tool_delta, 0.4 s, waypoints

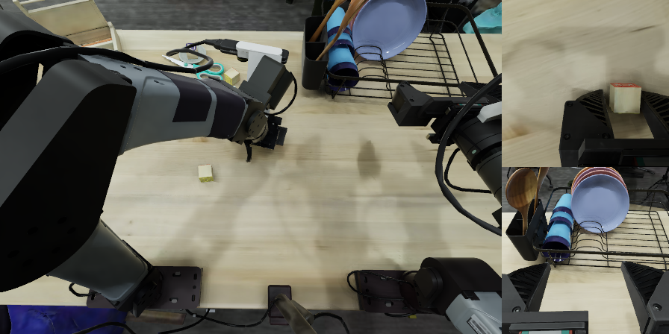R 304 305 284, 0 25 97, 100 0 0, 92. L 22 513 320, 14 89 44, 96 -1 -29, 45. Camera 526, 0 91 41, 100 0 0

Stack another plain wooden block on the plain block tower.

R500500500500500500500 L520499456501499500512
